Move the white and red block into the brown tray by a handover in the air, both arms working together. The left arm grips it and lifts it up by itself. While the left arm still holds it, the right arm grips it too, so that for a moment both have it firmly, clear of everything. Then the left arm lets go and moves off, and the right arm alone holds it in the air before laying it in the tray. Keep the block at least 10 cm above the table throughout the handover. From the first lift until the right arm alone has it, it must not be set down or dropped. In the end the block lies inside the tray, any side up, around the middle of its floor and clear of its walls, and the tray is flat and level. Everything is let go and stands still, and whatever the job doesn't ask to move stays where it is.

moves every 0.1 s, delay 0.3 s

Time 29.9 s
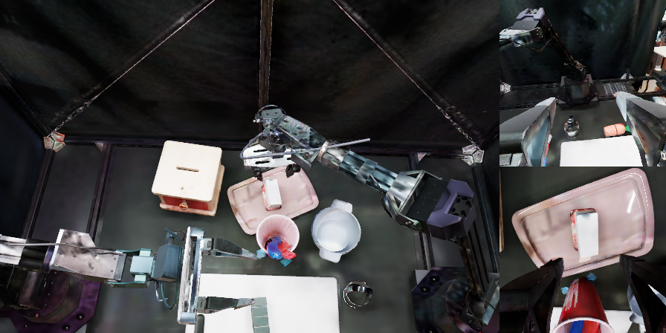C563 R513732362500600500599500514057 L501670289600501495495501400060

done
